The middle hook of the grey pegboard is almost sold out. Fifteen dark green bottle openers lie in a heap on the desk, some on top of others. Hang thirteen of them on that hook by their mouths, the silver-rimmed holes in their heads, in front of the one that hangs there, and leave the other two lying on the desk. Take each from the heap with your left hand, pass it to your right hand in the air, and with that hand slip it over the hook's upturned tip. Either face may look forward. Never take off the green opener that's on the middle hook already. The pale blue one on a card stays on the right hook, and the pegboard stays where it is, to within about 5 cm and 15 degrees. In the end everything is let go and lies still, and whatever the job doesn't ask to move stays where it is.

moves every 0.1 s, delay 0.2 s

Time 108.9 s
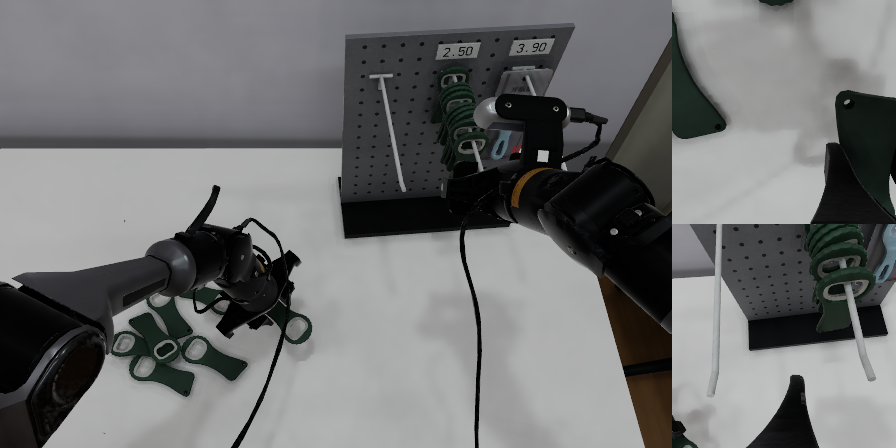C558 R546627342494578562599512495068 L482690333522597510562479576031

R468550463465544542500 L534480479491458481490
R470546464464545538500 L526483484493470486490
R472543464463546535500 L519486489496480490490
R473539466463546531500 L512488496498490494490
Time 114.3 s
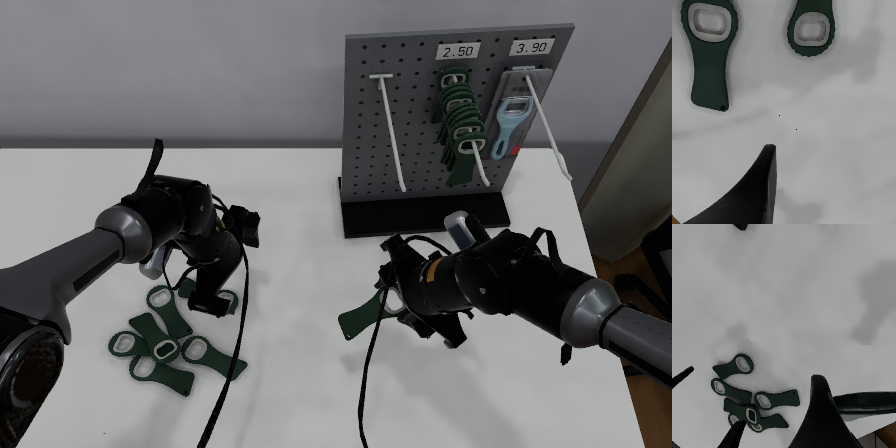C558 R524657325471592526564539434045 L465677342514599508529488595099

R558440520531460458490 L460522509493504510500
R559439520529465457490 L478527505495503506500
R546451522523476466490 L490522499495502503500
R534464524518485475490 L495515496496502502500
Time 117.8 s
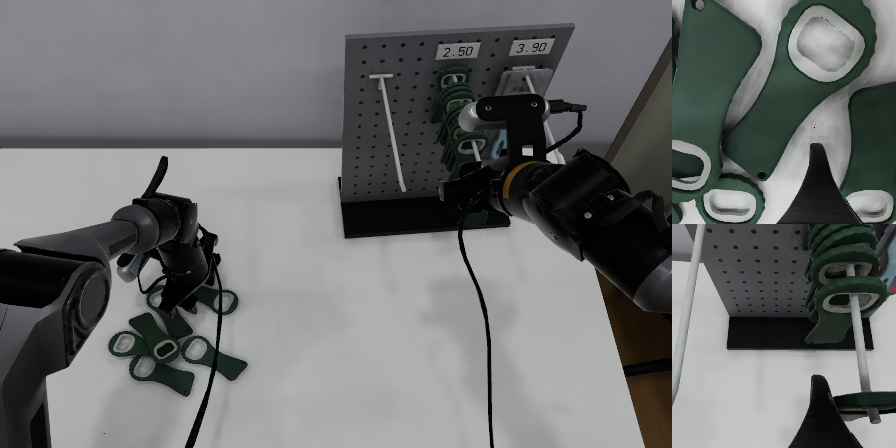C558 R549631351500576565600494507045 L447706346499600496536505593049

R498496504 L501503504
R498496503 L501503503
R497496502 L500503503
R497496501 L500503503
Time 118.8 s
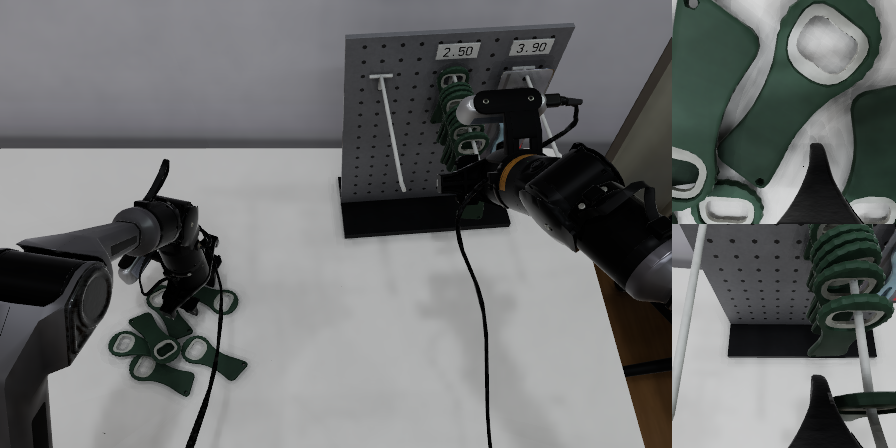C558 R549631353499576566600496507045 L447707346499600496536504593049

L500503503
R498499510501500500490 L500501502501499500500
R497499520 L501498502
R497501530502500500490 L501497502
R498502535 L500495502
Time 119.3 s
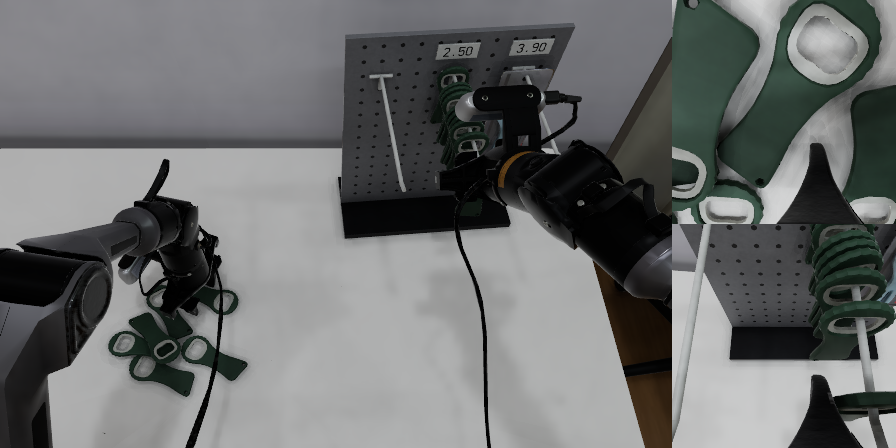C558 R548630355498575566600496507045 L447707346499600496536504593049

R499502528502500500514 L500494503
R500501519501500499514 L500494503
R501498506501500499510 L500495504
R502495498 L500496504
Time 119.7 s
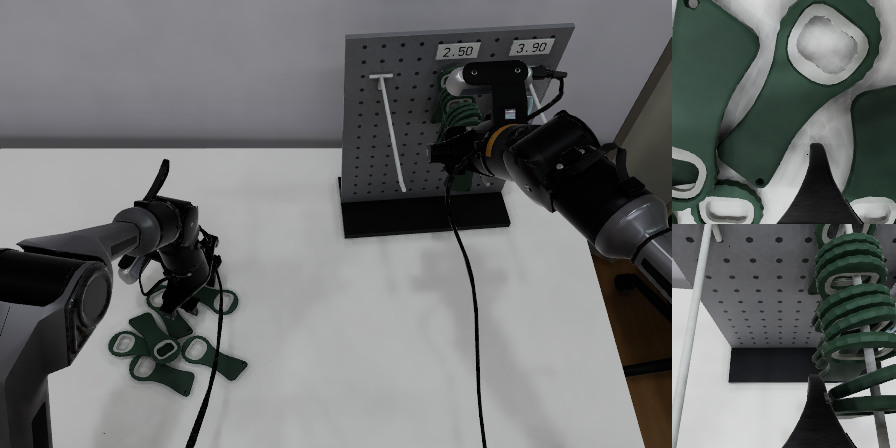C558 R547631365498574567600496506053 L447707346499600496536504593049

R504490481500500500511 L501498504
R505484466501501500510 L501500505
R508485445499501499505 L501501505
R509490431498502499500 L500502505
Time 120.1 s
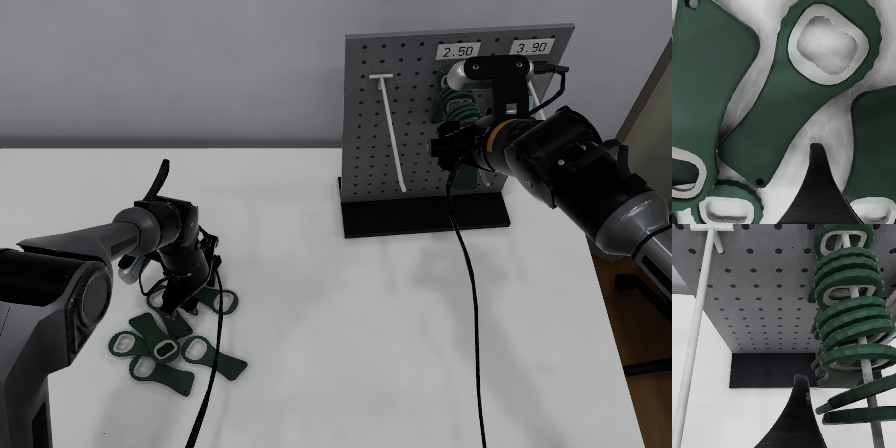C558 R547629364498573568600497506066 L447707346499600496536504593049

R511495429497501498500 L500503505
R512498434496501498500 L501503504
R509501454497501498500 L501503504
R507503471 L501503504
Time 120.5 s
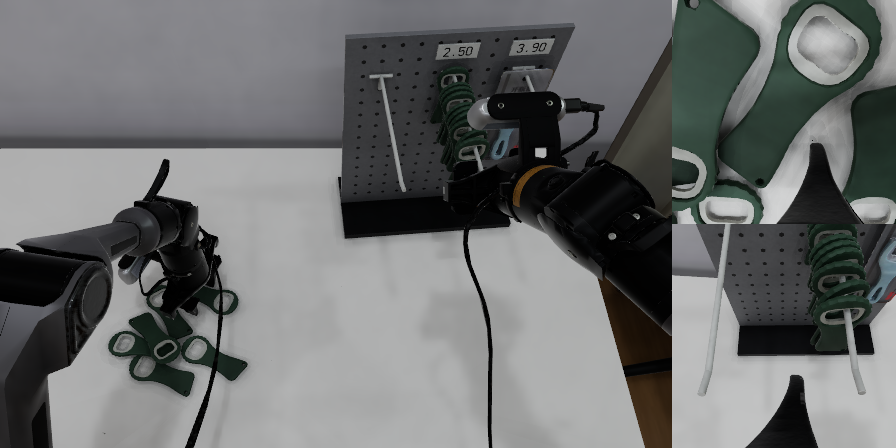C558 R548623346497573568600498506068 L447707346499600496536504593049

R505504485 L500503504
R505504492 L500503503
R505504495 L501503503
R505504496 L501503503
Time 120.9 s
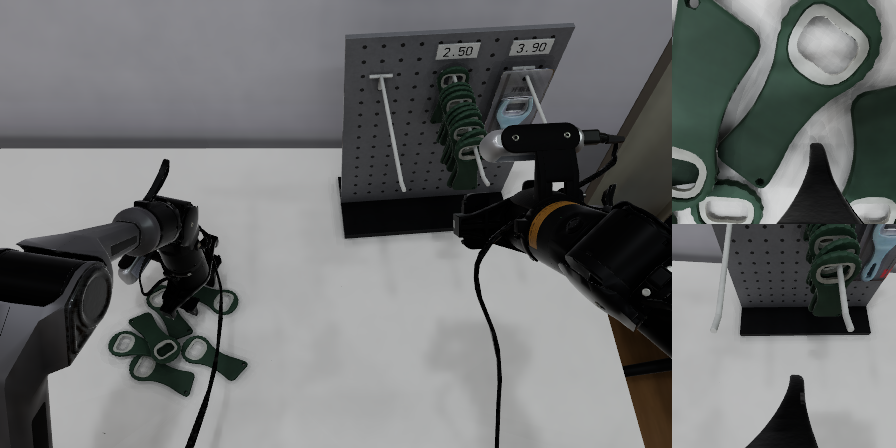C558 R549622334497574567600498506068 L447707346499600496536504593049

R505504496 L500503502
R505504496 L500503502
R504504497 L500502501
R502502498 L500502500
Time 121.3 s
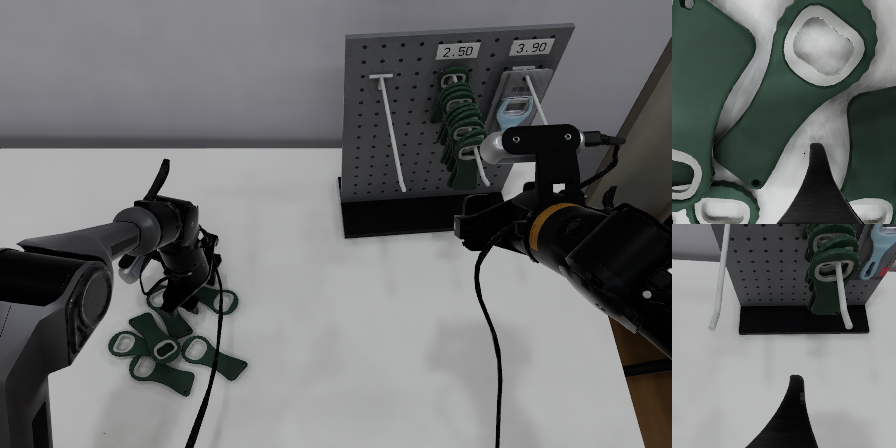C558 R550622334498574567600497506068 L447707347499600497535503593049

L500502500
L500502500
L500502500
L501502500
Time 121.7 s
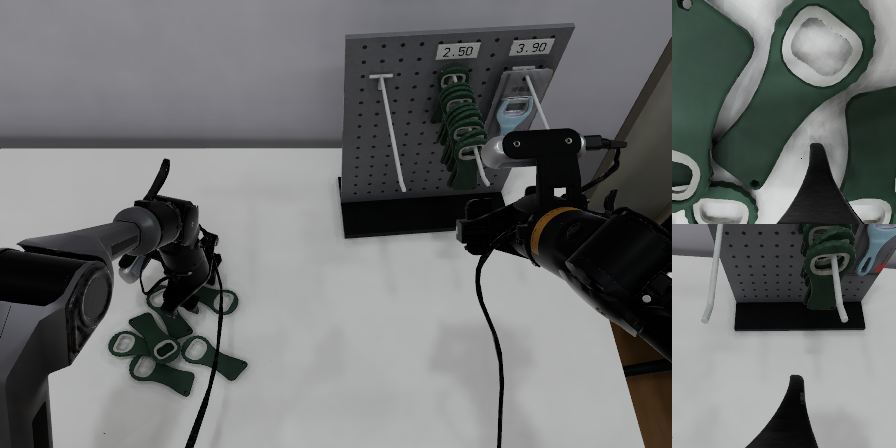C558 R550623333499575567600496506068 L447707347499600497535503593049

R495511495495506510500 L501502500500500499468
R490521491489514520500 L500502500500500499468
R482534483480526532500 L500496496498500500481
R476541479474534541500 L499490493497501500487
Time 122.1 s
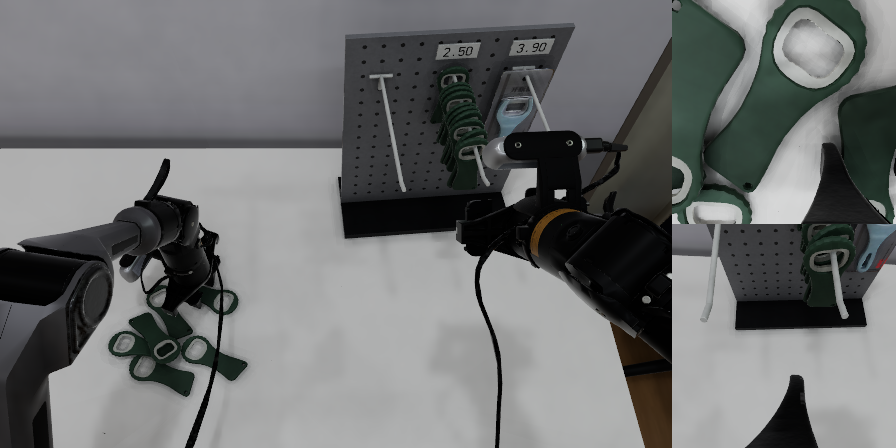C558 R550623333499575566600497504068 L447707348499600498535502594036

R474545477470540542500 L505477492498500499487
R473544476468543541500 L512464492499499498487
R473539476468545538500 L532458493504495493490
R474535477467547536500 L552458492508493489490
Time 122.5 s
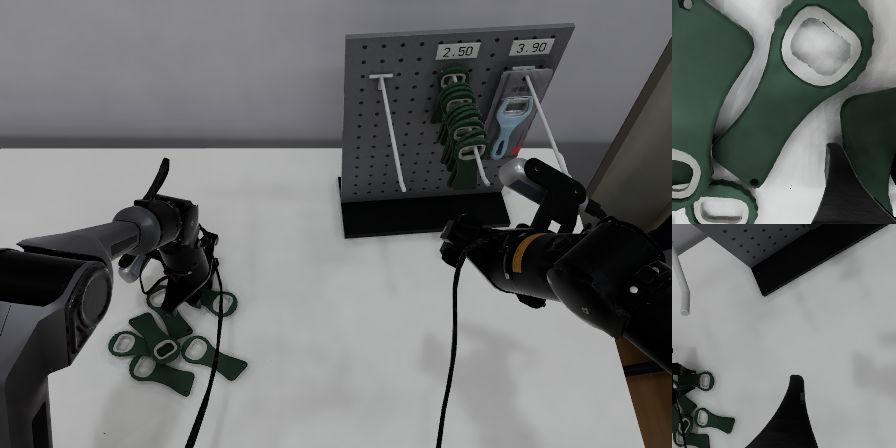C558 R542636324485588545586534461068 L447705347499600497535504594030

R475531479466548533500 L569466483509490485490
R476528480465548531500 L578472478509489483490
R477525487471541525500 L578473472508487482490
R478523494476534519500 L576472468507486481490
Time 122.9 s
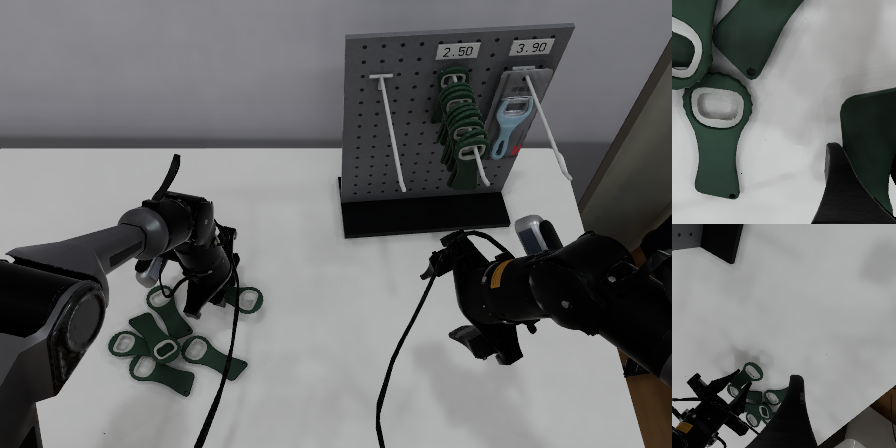C558 R535645317470592526544537418068 L459696343506600501530497595030

R478522504486520511500 L569470463506485481490
R477523511493509505500 L564470460505485481490
R478522512498503502500 L548474466504489485490
R478519512 L534478472503492488490
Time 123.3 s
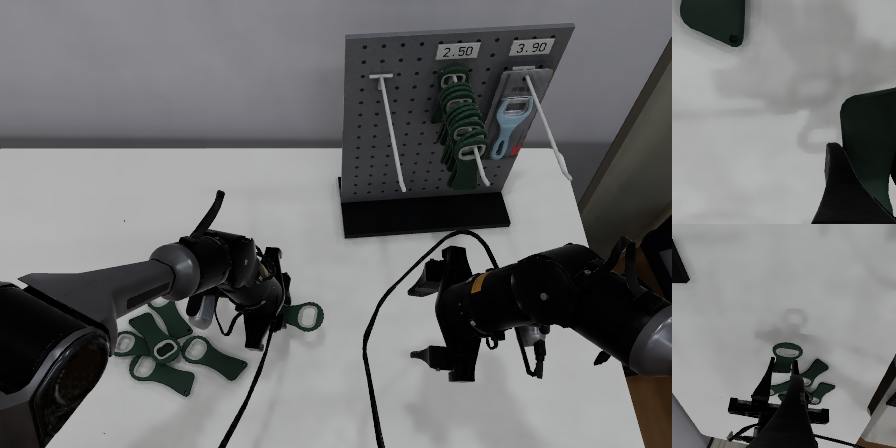C558 R527653314458590514501516401068 L486690330525596510512486598030

R483511510 L518484485502496493490
R488506508500501502500 L509487494502499496490
R492502506 L505489499502500497490
R494500505 L504489500502500498490
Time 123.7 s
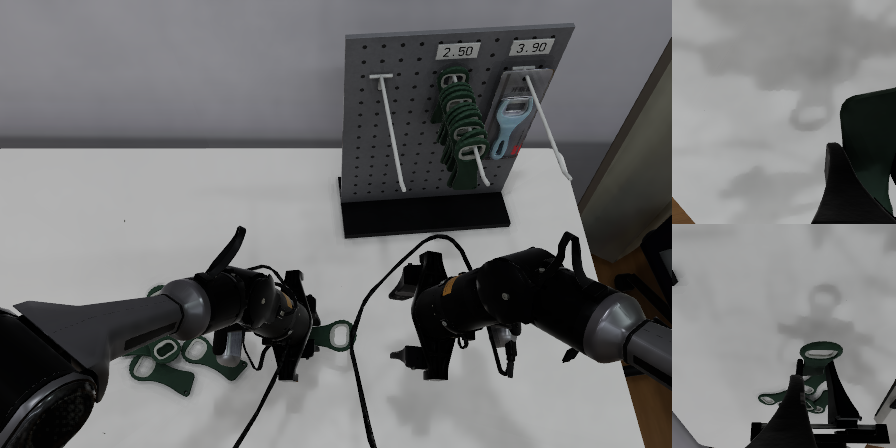C558 R522660316459590513501515401068 L496687322533593514503484599030

R495499504 L504489500502500498490
R495499504 L504489500502500498490
R496499504 L503492500
R497500503 L501495500
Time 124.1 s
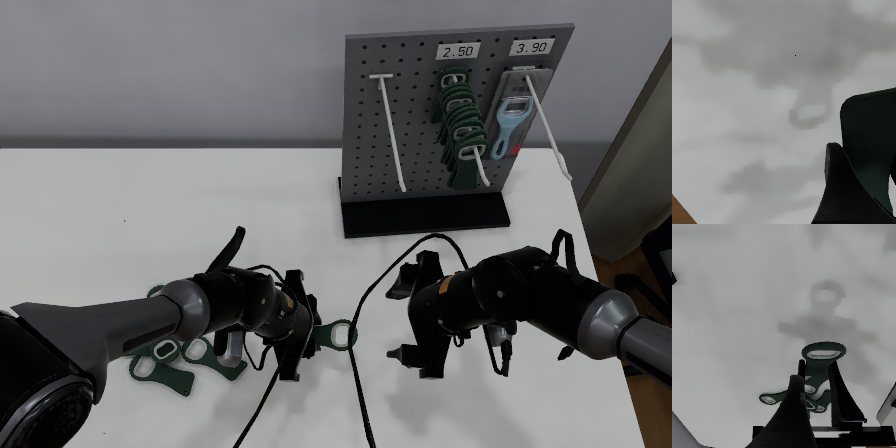C558 R521660317458590513500514401068 L496686322534593514503484599030

L501498499
hold
hold
hold
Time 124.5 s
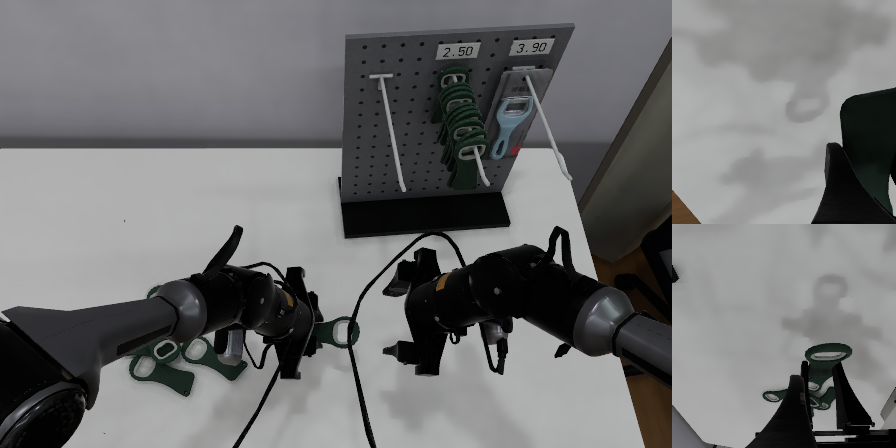C558 R520660318457589513499514401068 L497684322535592516503482598030

hold
hold
R493508503501500500490
R485515506501500501490
R475528508502500501495
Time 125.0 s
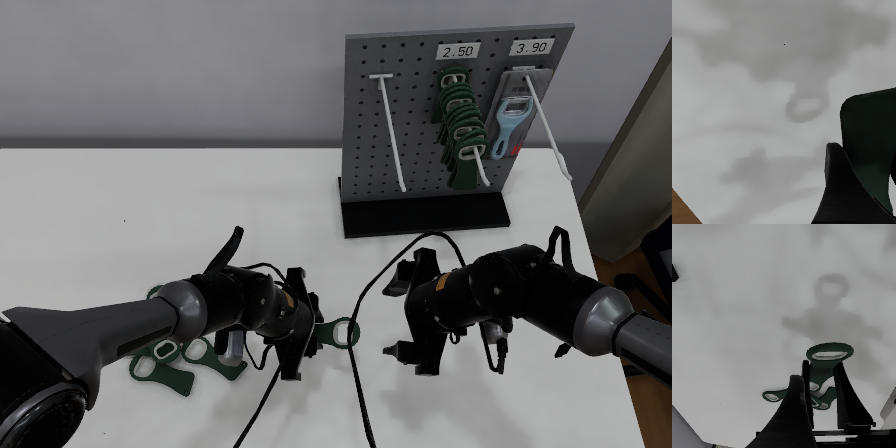C558 R520660318457589513499514401066 L497684322535592515503483598030

R467536510
R468538509
R471535507
R480525505500500500500
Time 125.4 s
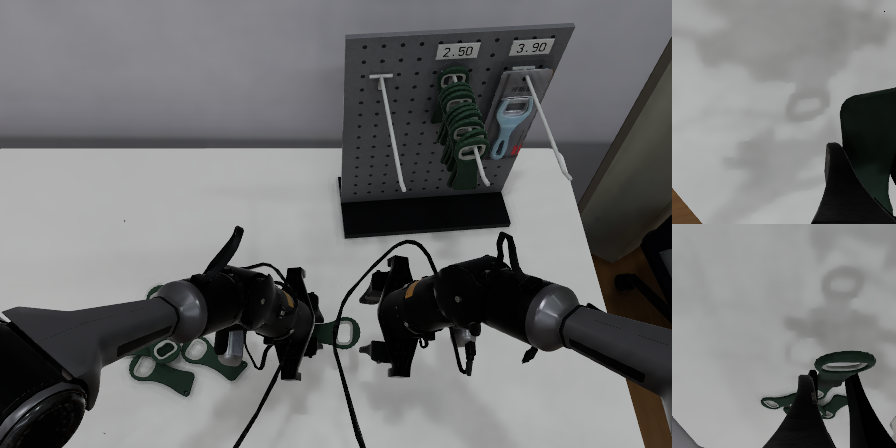C558 R512670320457589514500515401059 L497684322535592515503483598030

R486517503
R493508501
R497503500
hold
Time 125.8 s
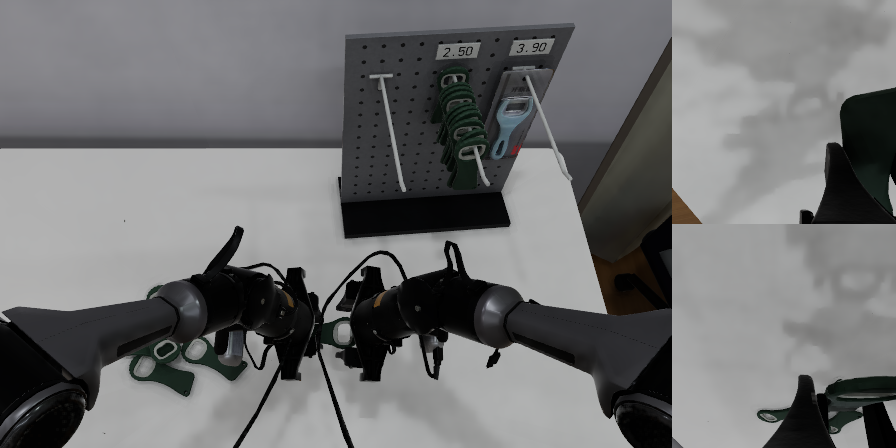C558 R505679321457589514500515401059 L497684322535592515503483598030

hold
R500500500500500500474
R500500500500500500474
R502499499500500500487 L496499500500500500540
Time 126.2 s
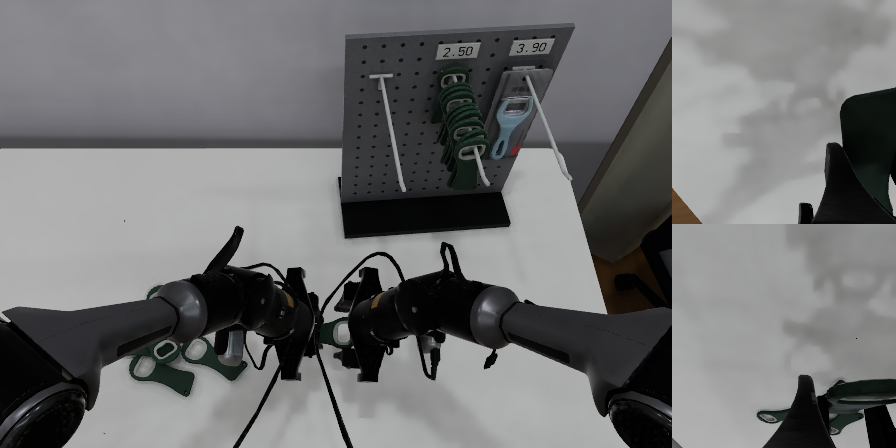C558 R505680321457589514500515401052 L497684322535592515503483598030

R504497500500500500488 L493497499500501500540
R516490498500498499488 L478494497499505504540
R527483497501497498488 L463491495499510507540
R537472497508485493490 L441491491496519516526
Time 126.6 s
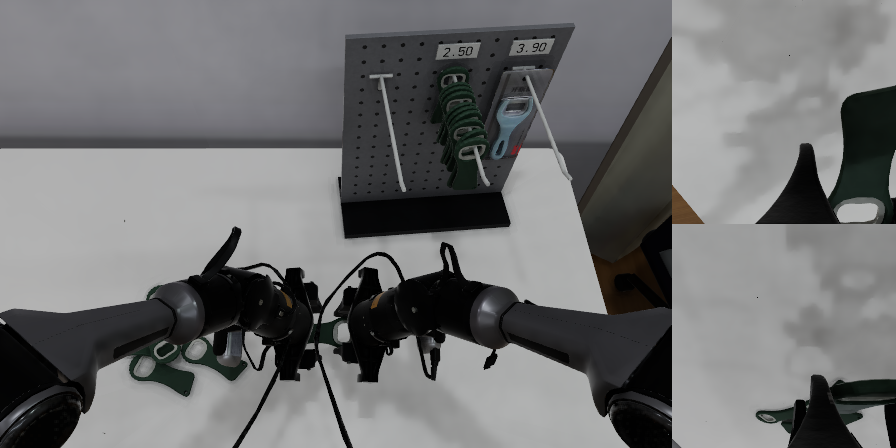C558 R505679321457589514501516401045 L496683321535592516503482598067

R541465499515473489490 L426493488495526523510
R541458505524458481490 L418494488493528526500
R540454511531449475490 L417493492492526527500
R542450516534447469490 L437501499494519521500
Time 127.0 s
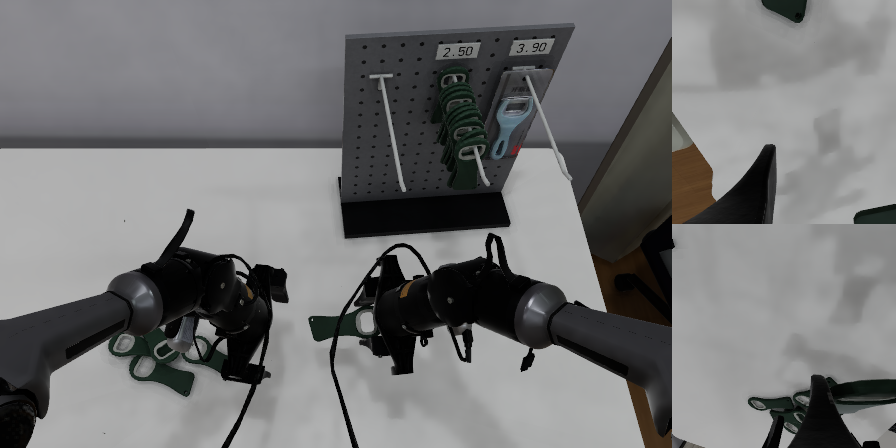C558 R514670322459590516520526406045 L478680319522597506524489596099

R544444520536448467490 L456509505497513515500
R549439522535452463490 L479514508500507507500
R554437522534456460490 L493518508500503502500
R557435521532462458490 L499514506
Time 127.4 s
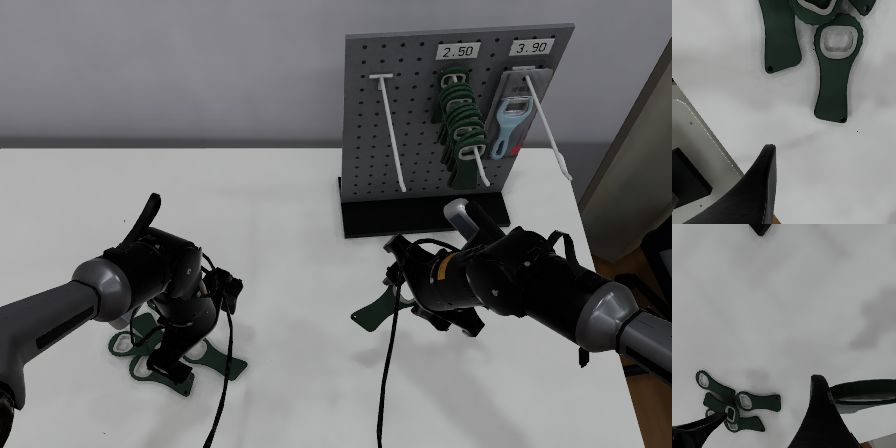C558 R527654326474592531577539449045 L458680317501600497543502590099

R558434520530467458490 L499509503
R545446522524478467490 L497506501
R533459524518486477490 L497505500
R518478520510495489490 L497505500
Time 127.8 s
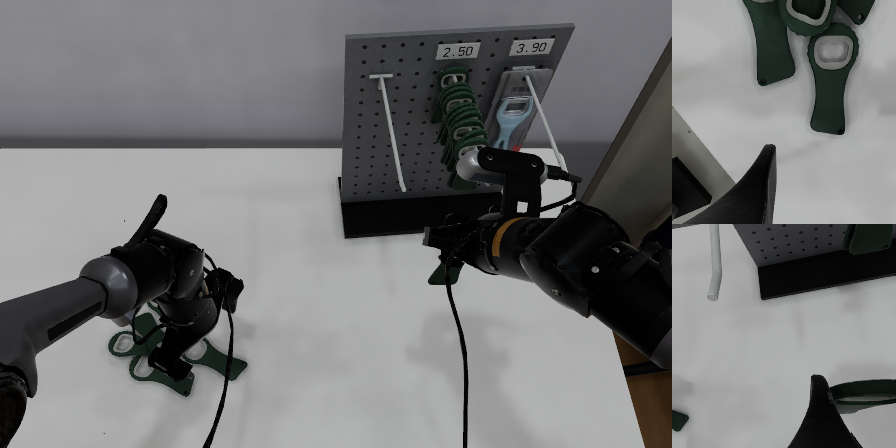C558 R542637332491585552599514495045 L458682319501600498544501590099

R509490515505499496490 L497505500
R504495509503501499490 L497504500
R503497506 L498503500
R503497505
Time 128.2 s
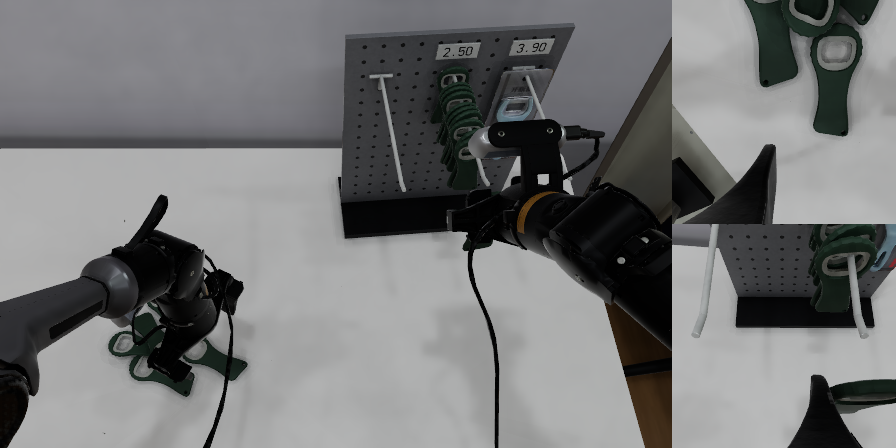C558 R549628338498578563600497508045 L458683319500600497545502589099

R503496504
R503496504
R503496504
R503497503
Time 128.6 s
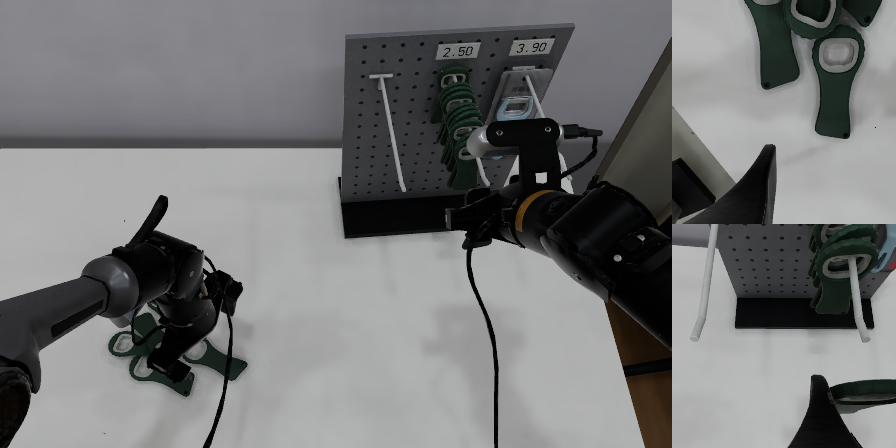C558 R549628339498578563600496508045 L457684319500600497545503589099

R502498502
hold
hold
hold
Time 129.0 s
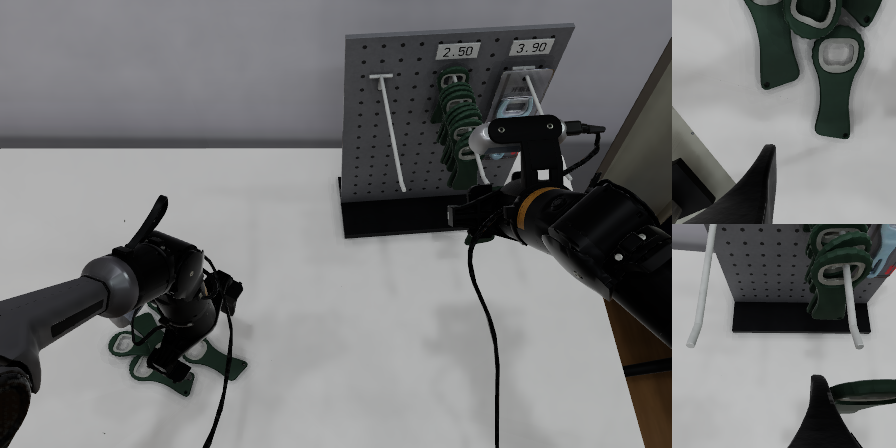C558 R550627340499577564600495507045 L457684319500600497545502589099

R500501503 L501507501500500501460
R499501507 L502514503501500501460
R498502512 L503525504501500500463
R497503515 L503533504502499500482
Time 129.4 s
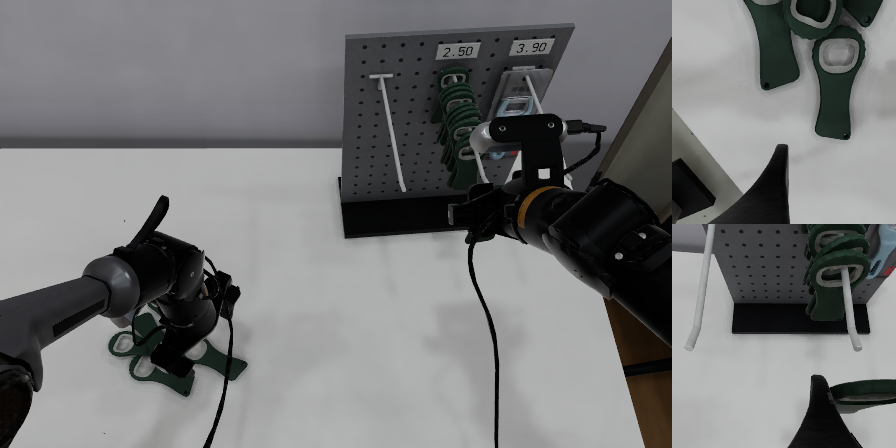C558 R550627340499577564600495507045 L457684319500600497545503589085

R497504515 L503536503501499500494
R497505514500499501490 L503537502
R497506514 L503532501
R497506513501499500490 L502528500
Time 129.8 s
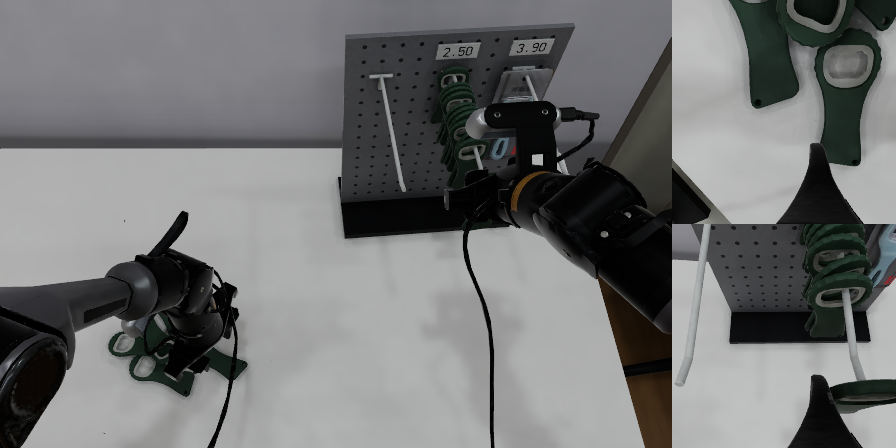C558 R549628345500576565600495506045 L458694319500600497545502589049

R497505513 L501521500
R497504512501499500490 L501516499500500501500
R498503509 L500509499
R499502505 L500504499
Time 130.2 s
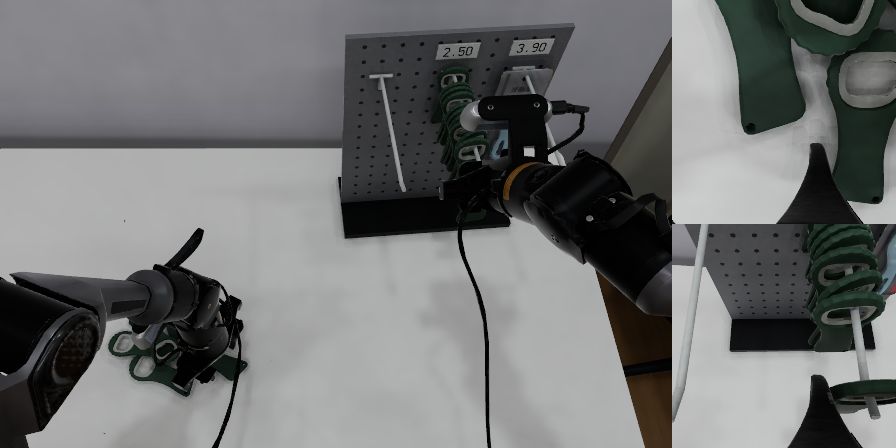C558 R549630350499576565600496506045 L458705319500600497545502589049

R500501502
hold
hold
hold
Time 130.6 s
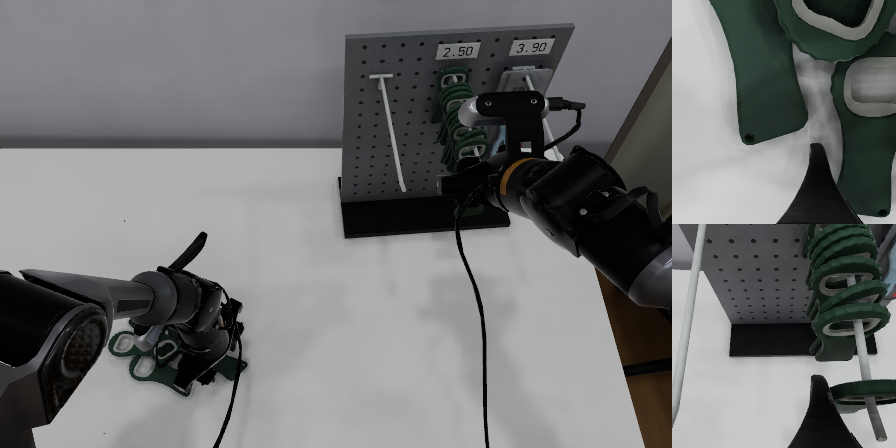C558 R549631352499575566600497505045 L458707319499600497545503589049

hold
hold
hold
hold
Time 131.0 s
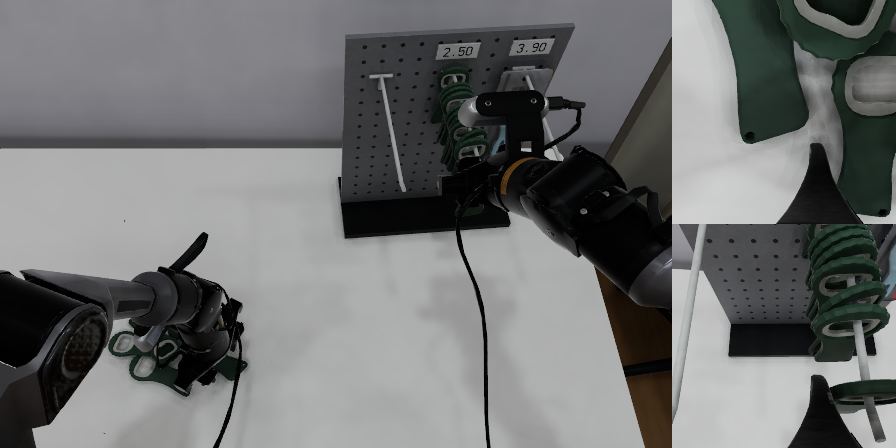C558 R549631352499575566600496506045 L458707319499600497545503589049

R498500510501499500490 L500500500500500500468
R496500520 L500500500500500500468
R496501526 L500494499499500500481
R496502528501500501490 L499489497498500500488
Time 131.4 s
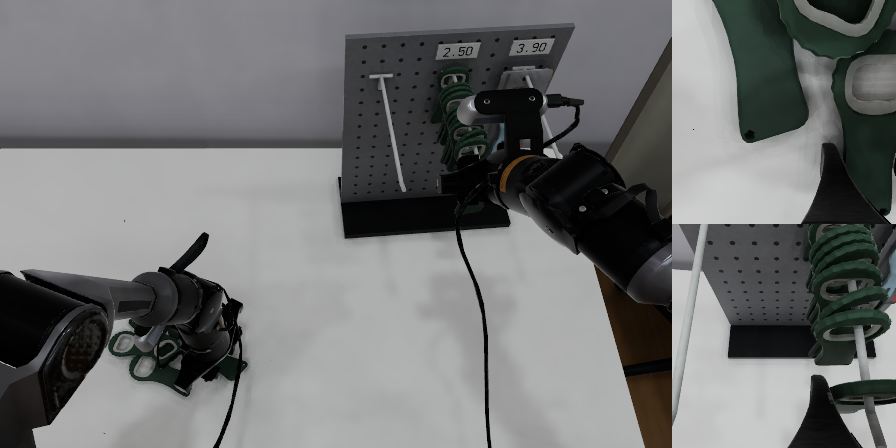C558 R548630354499575566600495507045 L458707319499600497545503589032

R498501518501500501514 L501475497499505500488
R499500509500500501514 L504462498501510500488
R500494493501501501520 L511456500505526500490
R501488481501501501511 L516457502508540500490
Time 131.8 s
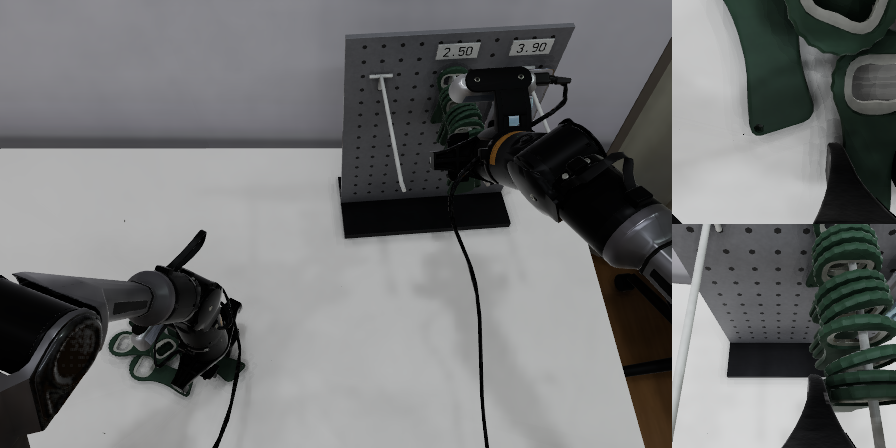C558 R547631362498574567600496507053 L458703318498600496547504588029

R503485458499502501505 L521462501511553501490
R505484440497503502500 L523467499513560503490
R496500432488510512500 L525470495514562504490
R486515433480516522500 L525470494515562505490
